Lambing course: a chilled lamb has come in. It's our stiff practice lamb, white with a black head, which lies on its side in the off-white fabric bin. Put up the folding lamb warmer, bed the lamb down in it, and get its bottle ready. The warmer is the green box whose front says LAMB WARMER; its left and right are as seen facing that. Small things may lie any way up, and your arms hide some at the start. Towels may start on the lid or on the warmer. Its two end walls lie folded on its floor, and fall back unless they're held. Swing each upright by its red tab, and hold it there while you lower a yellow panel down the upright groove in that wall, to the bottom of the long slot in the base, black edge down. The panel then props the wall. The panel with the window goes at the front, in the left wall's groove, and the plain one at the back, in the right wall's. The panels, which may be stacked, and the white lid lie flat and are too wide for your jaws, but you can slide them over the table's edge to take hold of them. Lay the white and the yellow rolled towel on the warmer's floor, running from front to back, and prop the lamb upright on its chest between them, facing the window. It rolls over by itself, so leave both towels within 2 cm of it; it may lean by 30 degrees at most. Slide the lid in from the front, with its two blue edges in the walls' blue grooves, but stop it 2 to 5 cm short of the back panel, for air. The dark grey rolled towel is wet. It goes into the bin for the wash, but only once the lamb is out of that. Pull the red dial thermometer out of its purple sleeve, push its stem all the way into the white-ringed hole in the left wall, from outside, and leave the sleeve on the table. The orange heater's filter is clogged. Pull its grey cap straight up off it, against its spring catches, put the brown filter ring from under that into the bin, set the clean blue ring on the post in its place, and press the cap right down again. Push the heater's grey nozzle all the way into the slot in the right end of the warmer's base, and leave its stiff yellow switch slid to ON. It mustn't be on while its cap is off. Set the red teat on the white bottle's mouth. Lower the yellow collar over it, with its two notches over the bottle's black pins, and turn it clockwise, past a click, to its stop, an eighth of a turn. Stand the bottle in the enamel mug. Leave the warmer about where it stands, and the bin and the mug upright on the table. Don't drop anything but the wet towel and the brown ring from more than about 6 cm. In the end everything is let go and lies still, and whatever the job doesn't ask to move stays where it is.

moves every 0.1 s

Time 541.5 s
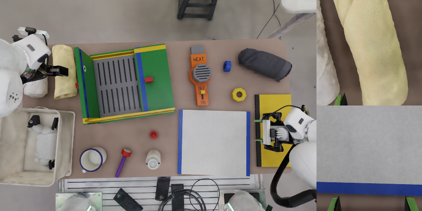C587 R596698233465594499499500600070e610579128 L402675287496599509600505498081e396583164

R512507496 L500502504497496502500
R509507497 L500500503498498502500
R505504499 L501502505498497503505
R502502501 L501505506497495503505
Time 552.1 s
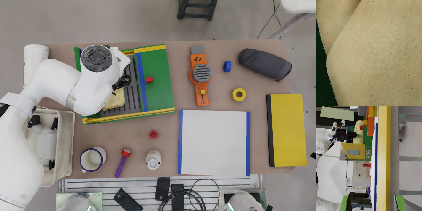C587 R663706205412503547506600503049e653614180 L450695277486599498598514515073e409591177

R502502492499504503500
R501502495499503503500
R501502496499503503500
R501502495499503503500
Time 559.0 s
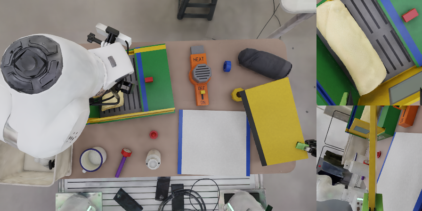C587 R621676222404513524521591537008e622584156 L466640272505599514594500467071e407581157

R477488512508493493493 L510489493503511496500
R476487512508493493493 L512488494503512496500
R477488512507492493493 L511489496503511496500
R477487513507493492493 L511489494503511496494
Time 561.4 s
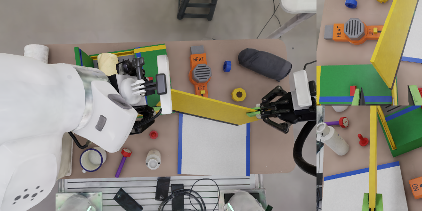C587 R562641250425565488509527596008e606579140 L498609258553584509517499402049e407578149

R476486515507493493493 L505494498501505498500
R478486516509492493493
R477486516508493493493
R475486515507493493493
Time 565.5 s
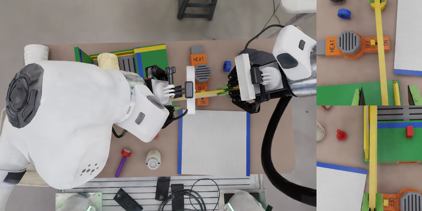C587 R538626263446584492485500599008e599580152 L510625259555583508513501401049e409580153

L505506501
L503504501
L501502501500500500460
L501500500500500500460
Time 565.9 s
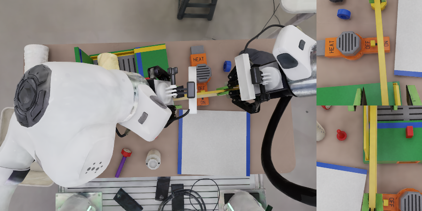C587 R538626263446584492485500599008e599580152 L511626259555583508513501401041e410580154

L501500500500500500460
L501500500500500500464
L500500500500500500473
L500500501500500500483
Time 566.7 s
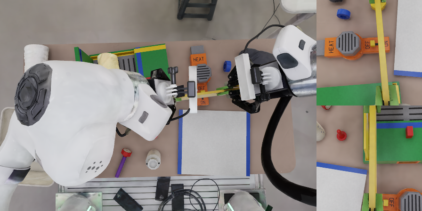C587 R538626263446584492485500599008e599580152 L511626259555583508513501401007e410580154

hold
hold
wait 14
R500500500500500500540
R500500500500500500540
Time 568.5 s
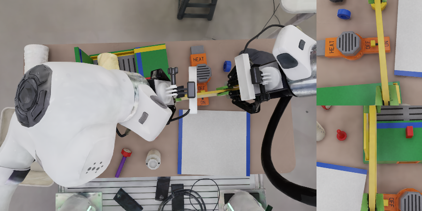C587 R538626263446584492485500599014e599580152 L511626259555583508513501401007e410580154

R500500500500500500540
R500500500500500500531
R500500500500500500523
R500500500500500500514
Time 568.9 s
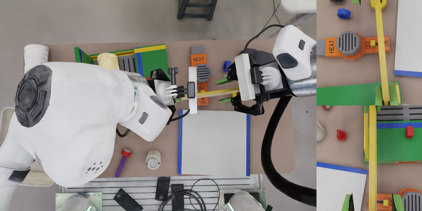C587 R538626263446584492485500599048e599580152 L511626259555583508513501401007e410580154

R500500500500500500505
hold
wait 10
L491493510
L482486519
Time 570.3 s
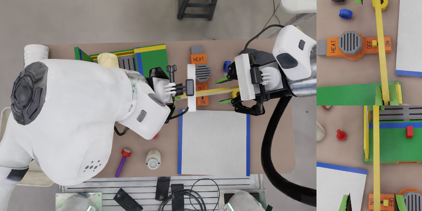C587 R538626263446584492485500599050e599580152 L509624262555583508513501401007e410580155

L475482525
L484490515
R507489501 L486495517500500498492
R514477503 L479496524501499497492
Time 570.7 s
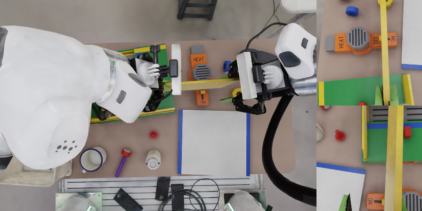C587 R539623265446584494486498599050e599580152 L502620268557582507512500401008e409582159

R519468504499500498500 L469495533501498498492
R514480500 L476498525501498500491
R495501505499499496500 L481499524501498499490
R480516517501500495500 L481500521500500498492
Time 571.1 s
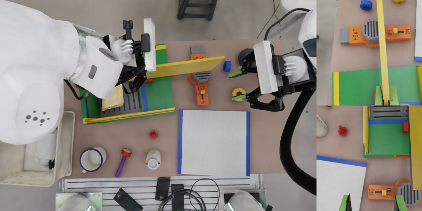C587 R541619266450586492485500599050e599581156 L493619278558581509514501401007e408583163

R472520523501500493500 L474499526500500497492
R483510516501500495500 L481499518500501498492
R486508514501500496500 L486500516500501498492
R483513515501501495500 L484499518500500498492
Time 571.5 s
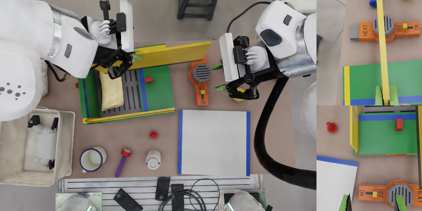C587 R534624272456590493485500599050e595584164 L484619287561579509514500401007e406585168

R474520520501500493500 L473499527500500497492
R481514515501500495500 L481500518
R485510514501500496500 L486499516500500498492
R483512515502500495500 L483498519
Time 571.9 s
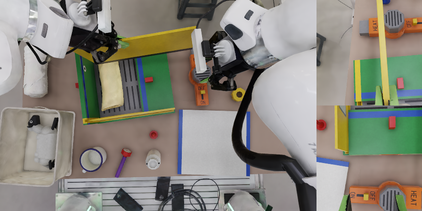C587 R526631278464593494485500599050e591587171 L476619295563577509515500401007e404588175

R474520519502500493500 L473499527500500497492
R481514515501501496500 L481500518
R485511511501501496500 L485499517
R484514511501500495500 L483498519501500499492
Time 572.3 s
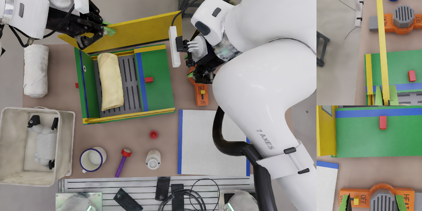C587 R518638283471596496486500599050e586592178 L468619304565576509514500401007e402593182

R473524513501500493500 L473499527500500498492
R481517512501500495500 L481501518
R486513509501500496500 L485500516500500498492
R484516506501500495500 L484500519
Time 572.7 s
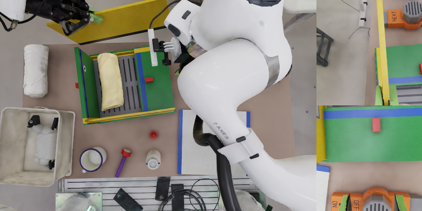C587 R511646286479598497485500599050e579598184 L459620312567574510515500401007e400600191

R474528508501500493500 L474504526
R481519508501500495500 L482505518500501499492
R487514505501501496500 L494510507
R487517502501501495500 L501515499
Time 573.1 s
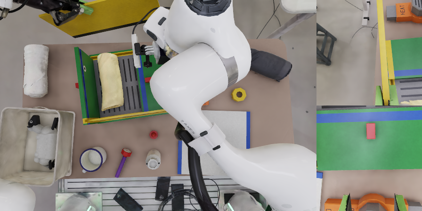C587 R503654288487599498486500599050e573605189 L453624318567573510514500401007e398609198

R477530502501500493500 L498523500
R482521504501500495500 L496517501
R489516503501500496500 L498513498
R489518498501500495500 L501511495
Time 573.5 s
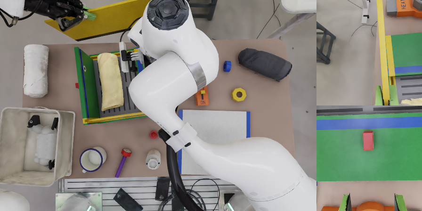C587 R497664288496600499485501599050e567611191 L453631318567573510514500401007e398604195

R480529496501500493500 L501516495
R484522500501500495500 L500513498
R492512502501500498500 L499506497
R495509499501500498500 L500502496
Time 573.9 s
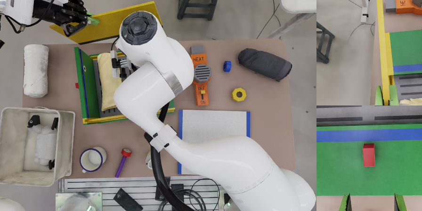C587 R491672287503600500485501599050e561617192 L453635317567573510514500401007e398602192

R491514496501500497500 L501502496
R490513498 L500503497
R495509501500501499500 L500502498
R497506502500500499500 L500501498
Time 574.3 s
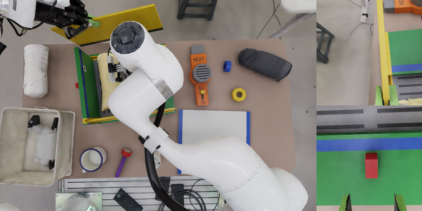C587 R489677285506600500486501599050e559619192 L454636316567573510514500401007e398600191

R495506499 L500501498
R495506499501500499500 L500501498
R497505500 L500501498
R496506500501500499500
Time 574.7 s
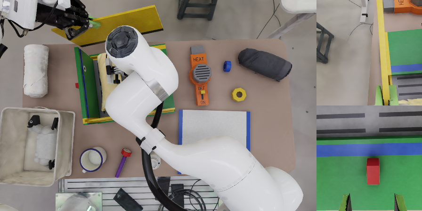C587 R487680284508600501486500599050e557620192 L454637315567573510515500401007e398600190

R497504501 L499500499
R498502501
R500500502
Re499504502
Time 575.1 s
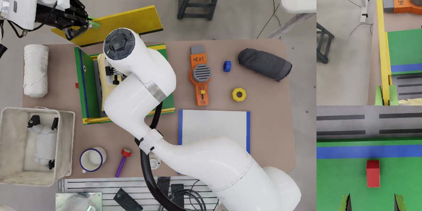C587 R487680284509600501486500599050e557621192 L454637315567573510514500401007e398599190

Re499504502
Re499504502
Re499504502
Re499504502
Re499504502
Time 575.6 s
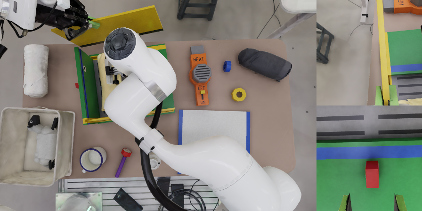C587 R487680285508600501486500599050e557621192 L454637315567573510514500401007e398599190

Re498504502
Re498505502
Re498505502
R499512501e499503501
R499524501e500502501
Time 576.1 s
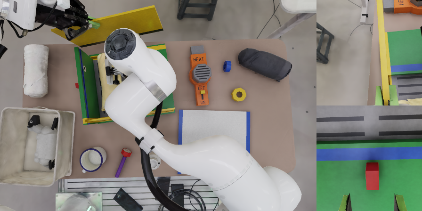C587 R486683285508600501485500599050e557620192 L453637315567573510515500401007e398599190

R500530501
R501526501
R502521500
R502521500
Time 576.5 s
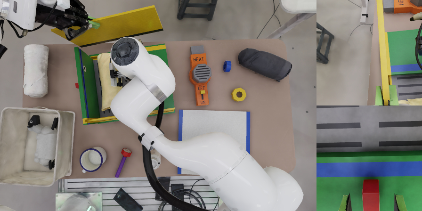C587 R487694285508600501485500599050e558620192 L453637315567573510514500401007e398599190

R501513500500501500460
R500503500500501500460
R499497500500500500460
R500499499499500499463
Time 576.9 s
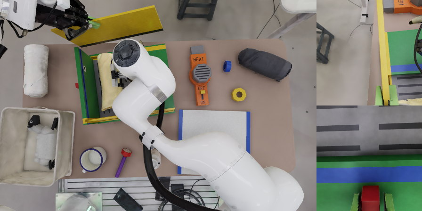C587 R487696285508600501486500599024e558620192 L453637315567573510514500401007e398599190

R500501500500500499472
R500500502500500500481
R500500502500500500481
R500500502500500500481
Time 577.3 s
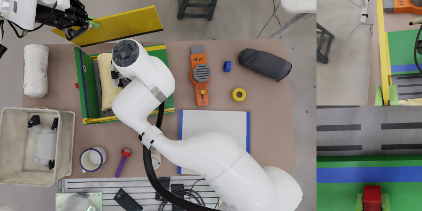C587 R487696284509600501486501599020e558620192 L453637315567573510514500401007e398599190

hold
hold
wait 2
R500494502500500509490
R501488502499500517490
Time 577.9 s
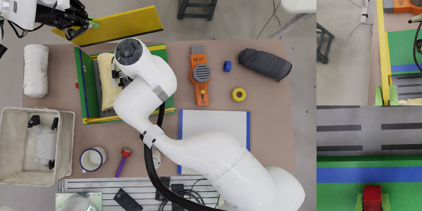C587 R487695284502600499486501599020e560618192 L453637315567573510514500401007e398599190

R504482502498500522490
R505482502498500521490
R506485502498500520490
R507485502499500520490
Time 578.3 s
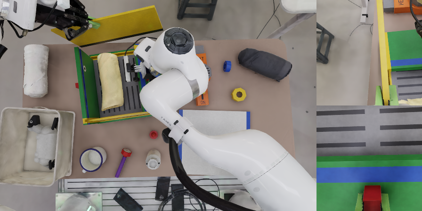C587 R489688285473596495486501599020e573606190 L453637315567573510514500401007e398599190

R508485503499500520490
R509486503498500520490
R510486503498500520490
R510487503498500520490
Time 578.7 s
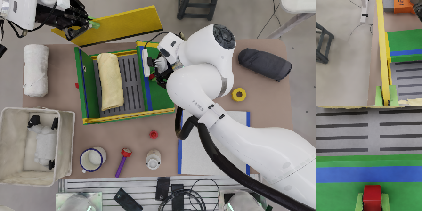C587 R493683285447584491485502599020e583601189 L453637315567573510514500401007e398599190

R511488503499501520490
R512489503498501520490
R513490503498501520490
R513491503498500520490
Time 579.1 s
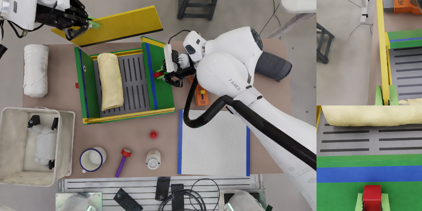C587 R497679286425565488485501599020e591599189 L453637315567573510514500401007e398599190

R514492504498501520490
R514493504498501520490
R514494504498501520490
R515495504498500520490
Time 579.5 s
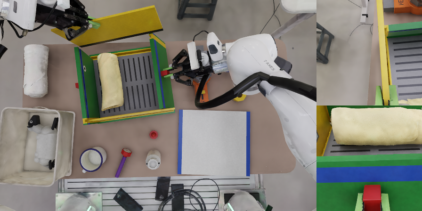C587 R503676287410541486485501599020e599601192 L453637315567573510514500401007e398599190

R513496504498500518490
R511497503499501515490
R508498503499501512490
R504499502500501506490
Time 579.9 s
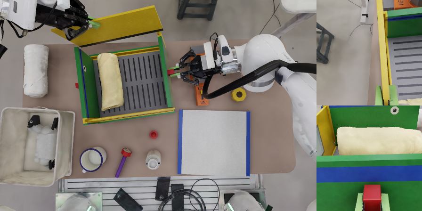C587 R508676288403522485485501599020e605605196 L453637315567573510514500401007e398599190

R503499502499500506490
R504499502499500507490
R506499503499500510490
R506499503499500510490
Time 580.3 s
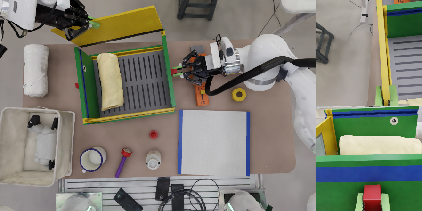C587 R511676288402511485485501599020e608608199 L453637315567573510514500401007e398599190

R503499502499501507490
R501499502500501503490
R500499502
R500499502
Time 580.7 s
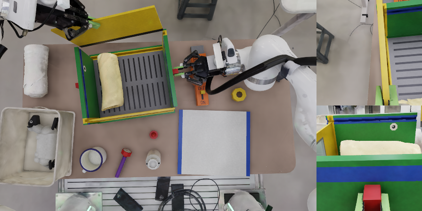C587 R511676288401507485485500599020e609610200 L454637315567573510514500401007e398599190

R500499502
R500499502
R500499502
R500499502
R500499502
R500499502
R500499502
R500499502
R500499502
R500499502
R500499502 L501500498499500500492
R500499502 L502500497498499500492
R500499502 L503499496
R500499502 L503498496498499500492
R500499502 L502499497
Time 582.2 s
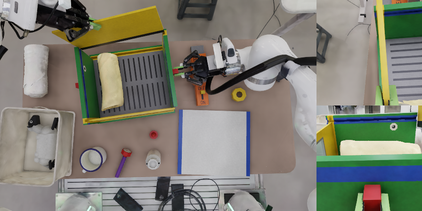C587 R511676288401507485485500599020e609610200 L454636314567573509516498401007e398599189

R500499502
R500499502
R500499502
R500499502
R500499502
R500499502
R500499502
R500499502
R500499502
R500499502
R500499502
R500499502
R500499502 L499501501
R500499502 L499503501
R500499502 L499506501
R500499502 L500507501
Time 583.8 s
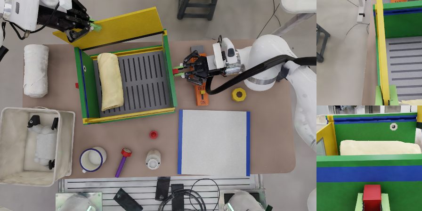C587 R511676288401507485485500599020e609610200 L454638314567573508516497401007e398599189

R500499502 L500507501
R500499502 L500507500
R500499502 L500508500
R500499502 L500507500
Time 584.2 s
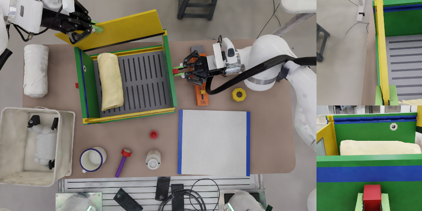C587 R511676288401507485485500599020e609610200 L454641314567573508516497401007e398599189

R500499502 L503512501501501503492
R500499502 L506518501500501505492
R500499502 L508525502499500507492
R500499502 L506526502499500506492
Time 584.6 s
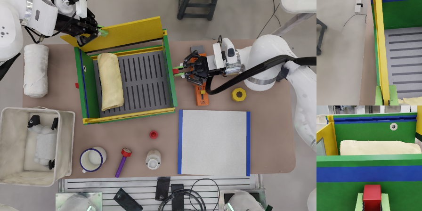C587 R511676288401507485485500599020e609610200 L457648314562578507515497401007e400600190

R500499502 L504525502500500505492
R500499502 L503524502500500504492
R500499502 L504526501500500504492
R500499502 L504526502500500504492
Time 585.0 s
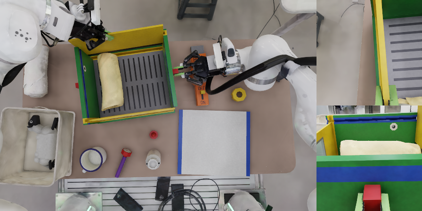C587 R511676288401507485485500599020e609610200 L459659314558582506515497401007e402601191

R500499502 L502515501
R500499502 L501512501
R500499502 L500512501500500501492
R500499502 L501515501
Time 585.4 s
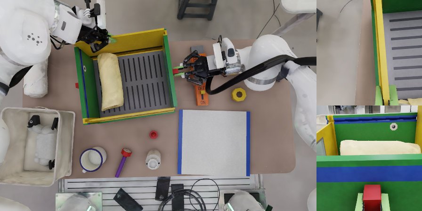C587 R511676288401507485485500599020e609610200 L459664314556583506515497401007e402602192

R500499502 L501512501
R500499502 L500509501
R500499502 L500508500
R500499502 L500508500
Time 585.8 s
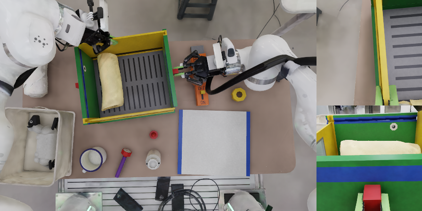C587 R511676288401507485485500599020e609610200 L459668314556583506515497401007e403602192

R500499502 L501507501
R500499502 L501505501
R500499502 L501505501
R500499502 L500506500
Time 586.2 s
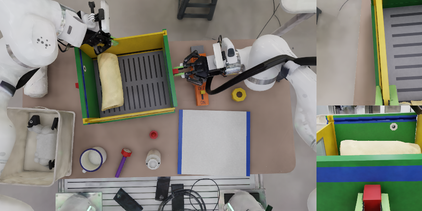C587 R511676288401507485485500599020e609610200 L460670314556583506515497401007e403602192

R500499502 L500505500
R500499502 L500503500
R500499502
R500499502
R500499502
R500499502
R500499502
R500499502
R500499502
R500499502
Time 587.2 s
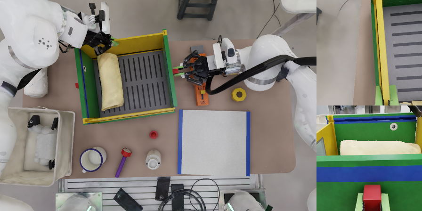C587 R511676288401507485485500599020e609610200 L459671314556583506515497401007e403602192

R500499502
R500499502
R500499502
R500499502500501500526 L500506500500500501492
R500499502500501500526 L500511500
R500499502500501500526 L500513501
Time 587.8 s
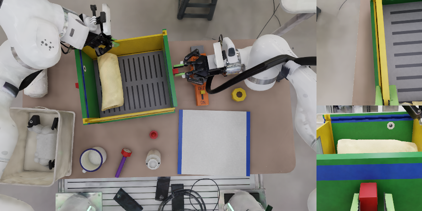C587 R512676289401507486486500599032e609610200 L460673314555583506515497401007e403603193

R498498497499499501517 L500511501
R498499497499499501508 L500506501
L500505500
R515499498500500499500 L500503500
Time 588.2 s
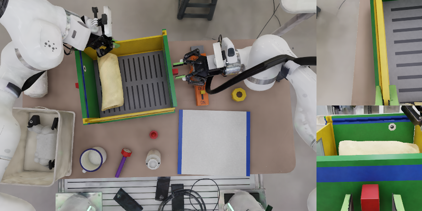C587 R512676289401507486486501599045e609609200 L459676314555583506515497401007e403603193

R530499496 L500503500
R538498494500500498500 L500503500
R522502480501500496500 L500503500
R505506467501500492500 L500503500
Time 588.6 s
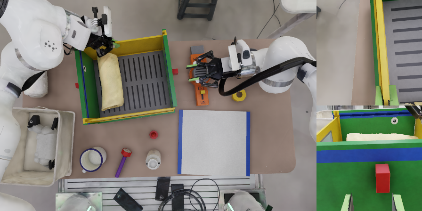C587 R523676284402511486486501599045e612605195 L459676314555583506515498401007e403603193

R498507459501500491500 L500503500
R501503476501501494500 L500503500
R503505478500501496500 L500503500
R503508472500501494500 L500503500
